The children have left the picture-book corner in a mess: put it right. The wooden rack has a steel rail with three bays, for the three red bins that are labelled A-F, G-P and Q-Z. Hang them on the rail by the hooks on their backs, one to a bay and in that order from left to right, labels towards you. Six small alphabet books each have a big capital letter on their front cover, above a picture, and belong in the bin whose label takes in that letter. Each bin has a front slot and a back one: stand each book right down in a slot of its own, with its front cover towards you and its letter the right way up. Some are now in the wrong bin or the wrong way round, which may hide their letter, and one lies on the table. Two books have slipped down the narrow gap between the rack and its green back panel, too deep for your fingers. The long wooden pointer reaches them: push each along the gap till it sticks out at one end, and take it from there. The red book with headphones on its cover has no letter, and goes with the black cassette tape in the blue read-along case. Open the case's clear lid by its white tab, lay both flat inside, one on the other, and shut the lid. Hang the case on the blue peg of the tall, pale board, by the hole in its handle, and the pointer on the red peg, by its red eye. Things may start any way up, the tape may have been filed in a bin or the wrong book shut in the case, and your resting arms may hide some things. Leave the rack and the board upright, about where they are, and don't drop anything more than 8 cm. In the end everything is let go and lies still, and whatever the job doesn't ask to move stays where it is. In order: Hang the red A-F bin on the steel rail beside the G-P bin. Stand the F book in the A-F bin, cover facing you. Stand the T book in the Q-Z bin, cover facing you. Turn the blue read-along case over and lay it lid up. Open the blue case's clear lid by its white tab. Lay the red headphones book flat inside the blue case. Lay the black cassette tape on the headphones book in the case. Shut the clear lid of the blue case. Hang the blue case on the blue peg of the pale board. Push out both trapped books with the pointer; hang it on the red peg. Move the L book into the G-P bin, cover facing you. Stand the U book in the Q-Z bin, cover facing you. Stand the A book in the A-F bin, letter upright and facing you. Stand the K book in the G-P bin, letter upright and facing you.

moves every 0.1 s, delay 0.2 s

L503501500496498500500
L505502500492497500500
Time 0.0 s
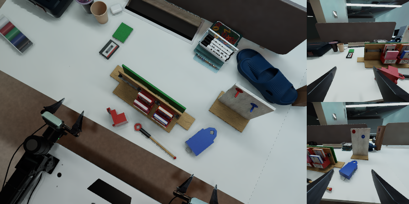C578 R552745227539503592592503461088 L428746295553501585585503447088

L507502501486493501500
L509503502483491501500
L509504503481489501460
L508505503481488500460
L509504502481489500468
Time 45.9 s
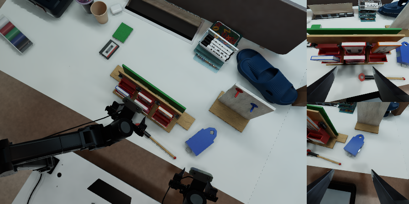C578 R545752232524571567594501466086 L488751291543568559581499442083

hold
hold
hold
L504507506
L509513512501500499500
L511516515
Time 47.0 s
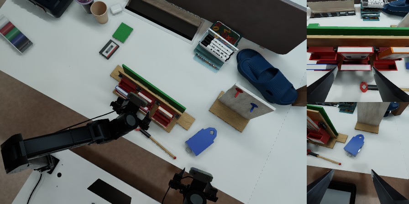C578 R545752232524571567594501466086 L492759298542568561582500443083

L503499499500501499479
L502499499500501500488
L502500499500501500488
L501500499500501500488
hold
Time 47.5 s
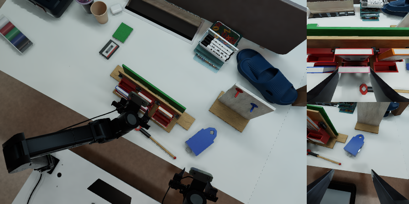C578 R545752232524571567594501466086 L493759299542567561582500443063

hold
L501489499
L500478499
L500471499
L500471499
R495498505501496500500 L500477499500502499490
R490496509502491501500 L498482498500504500490
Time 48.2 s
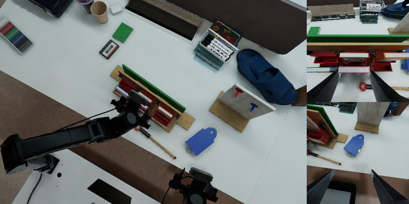C578 R545752232524571567594501466086 L493751299543567560582500443063

R483493517503485501500 L497487494500510500490
R478490522505481501500 L497489490500516499490
R475489525505478501500 L496490485500521498490
R474488525505477502500 L497490483500523497490
R473488525506477502500 L498491482501524497490
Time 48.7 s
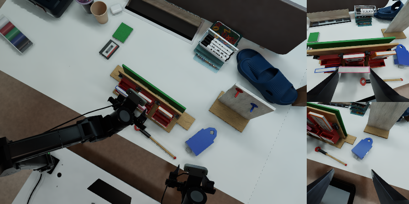C578 R538750239507569572599504487086 L491745296552567553572499431063

R473488525506477501500 L498491482501524497490
R472487525506477501500 L498492482501524498490
R472487525506477501500 L498492482501525497490
R472488524506477502500 L498493483501525498490
R472488523506477502500 L498494484500525498490
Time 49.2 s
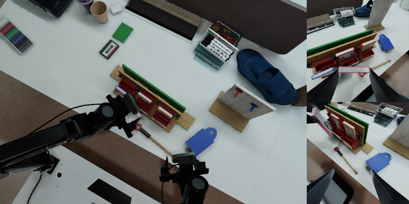C578 R526746250479564574597507522086 L489741289569565532544497410063

R472487523506477502500 L498494485500525498490
R472487523506477502500 L499492485500525497490
R472488522506477502500 L500492487501525496490
R472488521506476502500 L500494488501525497490
R471488520506476502500 L501494489500525497490
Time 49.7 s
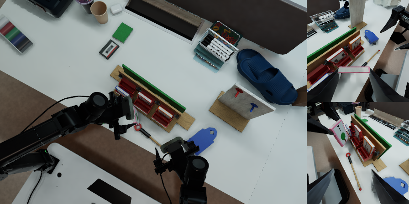C578 R515741262453558567584508553086 L488739284578563506511496401063

R472490518505477502500 L501494490500525497490
R481494509503485502500 L501496492499518497490
R483494507502486502500 L500496492499516498490
R483493509502486502500 L500495493499515498490
R482494509502486502500 L500495493499515497490
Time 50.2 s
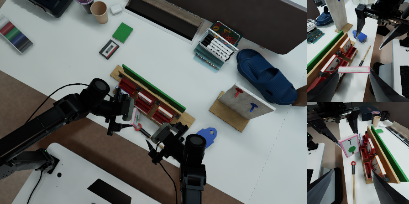C578 R505737270435553555566505575086 L488737282577561484482496402063

R488496503501490502500 L500497494499511497490
R489496502501491502500 L500496494499510497490
R490496502501492502500 L500495494499510498490
R489497502501492502500 L500495494498509498490
R490496501501492502500 L500496494498508498490
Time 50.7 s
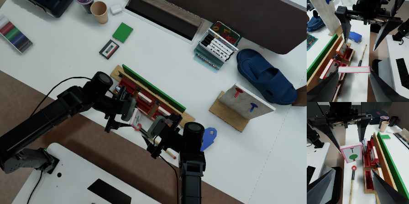C578 R501736274427551546555503583086 L488737282575561473469497405063

R491496501501493502500 L500496494498508497490
R492496501501493502500 L500496494498508497490
R491497501501493502500 L500496494498508498490
R492497499500495502500 L500496494498506498490
R494498497499497502500 L499496495497504498490
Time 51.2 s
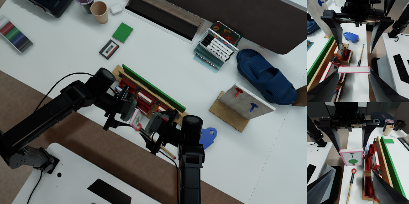C578 R498735277423549540547502588086 L488736282572560466459498409063

R497498497 L500496495497502498490
R497498497 L500496495497502498490
R497498497 L500496496498502498490
R497498497 L500496496498502498490
R497498497 L500496496498501498490
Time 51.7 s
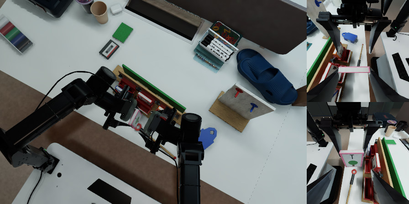C578 R497735277422549539546502589086 L488736281571560464457497410063

R497498497 L500497496497501498490
R497498497 L500497496497501498490
R497498497 L500496496498502497490
R497498497 L501496496498502498490
R498499497 L501496496498501498490
R499499498 L500496496498501498490
L500497496498501498490
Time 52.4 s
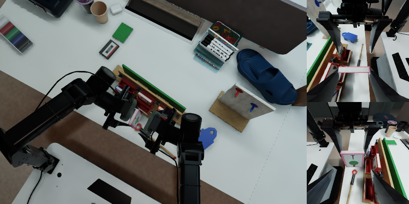C578 R497734277421548538545503589086 L488736282571560464457498410063

L500496495498502498490
L500496496498502498490
L500496496498501498490
L501496496498501498490
L501496496498501498490
L500496496498502498490
L500496496498501498490
L500496496498501498490
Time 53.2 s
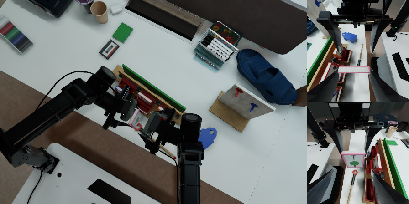C578 R497734276421548538545503589086 L488736282571560464457498410063

L500496496498501498490
L500496496498502498490
L500496496498501498490
L500496496498501498490
R491505505501500500500 L500496496498501498490
R483510509501499501500 L500495496498501498490
R479512513502500502500 L500496496498501498490
R481515515 L500496496498501498490
R487511514 L500495496498501498490
R491509512501501500500 L500495496498502498490
R497506508501502500464 L500495496498502498490
